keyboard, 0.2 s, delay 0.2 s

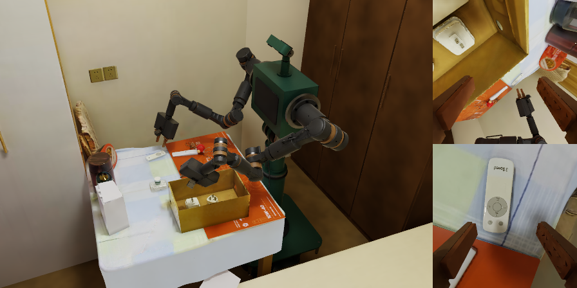R -302 1198 1766, -32 93 -20, -65 -6 75, 51. L -121 1085 1314, -48 73 49, -82 -57 5, 54. Camera 1270, 0 56 83, 100 0 0

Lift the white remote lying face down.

R> s2 i8 q22 j5 x1 L> x1
